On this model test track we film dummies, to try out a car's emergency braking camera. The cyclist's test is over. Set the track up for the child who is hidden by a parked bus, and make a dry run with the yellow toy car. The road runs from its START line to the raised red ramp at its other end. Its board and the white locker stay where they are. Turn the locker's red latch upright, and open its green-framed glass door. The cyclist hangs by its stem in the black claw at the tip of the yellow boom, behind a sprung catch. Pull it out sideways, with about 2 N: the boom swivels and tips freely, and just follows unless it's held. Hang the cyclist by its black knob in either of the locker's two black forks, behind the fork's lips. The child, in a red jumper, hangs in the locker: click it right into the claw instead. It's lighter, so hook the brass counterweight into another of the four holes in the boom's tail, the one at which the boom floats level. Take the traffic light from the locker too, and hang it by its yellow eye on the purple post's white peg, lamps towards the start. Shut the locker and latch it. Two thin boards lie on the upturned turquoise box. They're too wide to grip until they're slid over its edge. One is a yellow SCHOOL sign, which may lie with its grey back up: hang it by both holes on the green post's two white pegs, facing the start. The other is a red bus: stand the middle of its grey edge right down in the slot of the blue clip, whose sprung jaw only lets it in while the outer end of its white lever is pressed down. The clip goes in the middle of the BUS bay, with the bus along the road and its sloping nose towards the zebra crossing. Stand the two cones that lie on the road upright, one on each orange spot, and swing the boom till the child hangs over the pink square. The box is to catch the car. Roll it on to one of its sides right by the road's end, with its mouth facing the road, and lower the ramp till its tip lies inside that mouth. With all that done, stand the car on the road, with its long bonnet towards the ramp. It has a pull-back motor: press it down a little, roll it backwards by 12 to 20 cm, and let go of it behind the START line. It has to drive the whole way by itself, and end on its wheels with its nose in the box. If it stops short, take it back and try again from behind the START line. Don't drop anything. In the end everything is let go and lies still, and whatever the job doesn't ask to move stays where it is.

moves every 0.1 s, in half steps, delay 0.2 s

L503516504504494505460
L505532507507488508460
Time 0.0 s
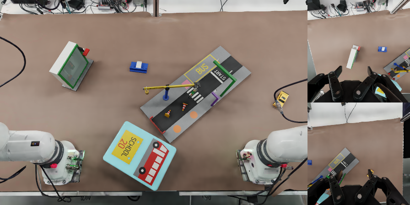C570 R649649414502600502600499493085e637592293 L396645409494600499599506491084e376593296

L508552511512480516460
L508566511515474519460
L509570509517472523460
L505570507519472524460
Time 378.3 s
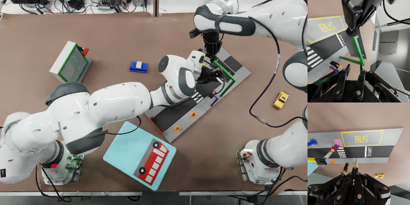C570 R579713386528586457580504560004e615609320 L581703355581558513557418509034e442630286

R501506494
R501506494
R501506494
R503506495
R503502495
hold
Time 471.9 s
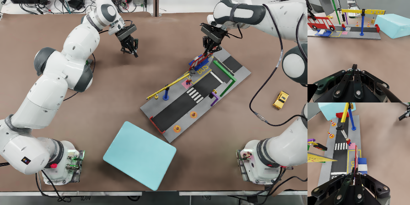C570 R575729406473591469438508578004e620611324 L471743415548569447426500433000e410658342

R512496482503496506497
R511496488503496506497
R509494491503496506497
R508494493503496506497
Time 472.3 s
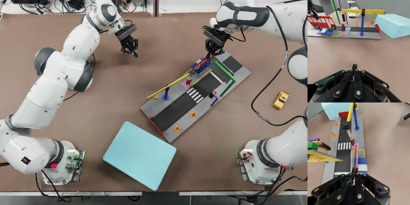C570 R577730402473591469438508578004e621608321 L471743415548569447426500433000e410658342

R508494493503496506497
R508494493503496506497
R507494495505496507497
R503492499505496507497
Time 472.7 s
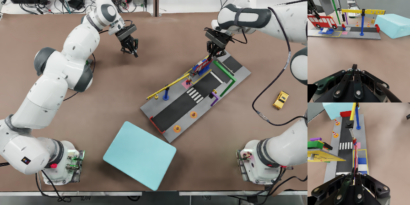C570 R579731399474591469438508578004e622607320 L471743415548569447426500433000e410658342

R499492502503496506497
R496490507503496506497
R495490509503496506497
R494490511503496506497
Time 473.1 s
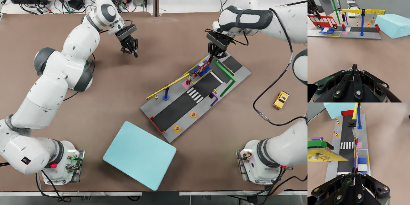C570 R580731398474591469438508578004e623606319 L471743415548569447426500433000e410658342

R494490511503496506497
R494490511503498506497
R493492508502500505497
R494496506
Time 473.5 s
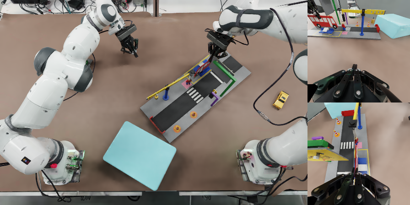C570 R580730398473591470436507577004e623606319 L471743415548569447426500433000e410658342

R494498503
R494500503
R492500502
R495502502
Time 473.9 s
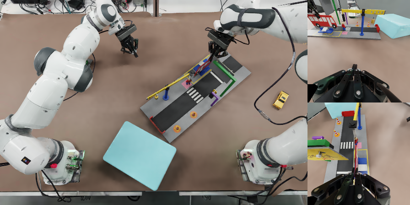C570 R580730399472591470436505577004e624606319 L471743415548569447426500433000e410658342

R496502503
hold
hold
hold
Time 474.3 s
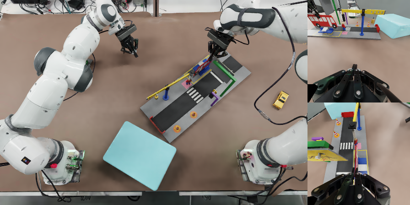C570 R580730399471591470437505577004e624606319 L471743415548569447426500433000e410658342

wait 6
R501512503
R503520504
R503520504
R503522504
R503520504
R501516503
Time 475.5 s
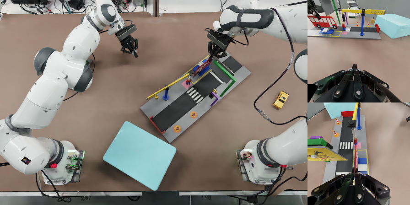C570 R580732399471591470437505577004e623607320 L471743415548569447426500433000e410658342

R501514503
R501512503
R501512503
R501512503
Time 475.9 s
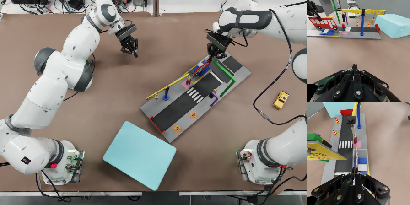C570 R580734399471591470437505577004e623608321 L471743415548569447426500433000e410658342

R499510502
R499510502
R501510503
R501510503
R501510503
R502508501
R502508501
R500508500
R500508500
R500508500
R500508500
R500508500
R500508500
R500508500
R500506500
R500508500
R500506500500500500521
R500506500500500500521
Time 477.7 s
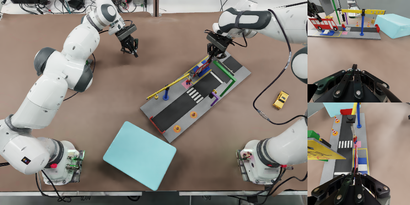C570 R580735399471591470437505577004e623608321 L471743415548569447426500433000e410658342

R500508500500500500521
R499502497500498500509
R499490497
R498482499
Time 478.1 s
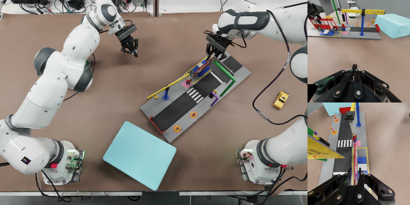C570 R580738399471591470437505577025e623609322 L471743415548569447426500433000e410658342

R500480500
R503484495
R503488490
R504490489
